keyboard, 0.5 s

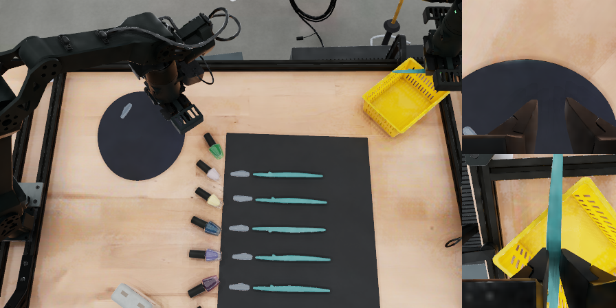R 390 790 494, 2 100 -3, -4 -3 -100, 6. L -139 833 426, -1 100 -3, 58 -1 -81, 18. Camera 887, -1 93 37, 100 2 0

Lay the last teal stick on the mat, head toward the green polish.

R> x5 L> a92 f14 w24 q26
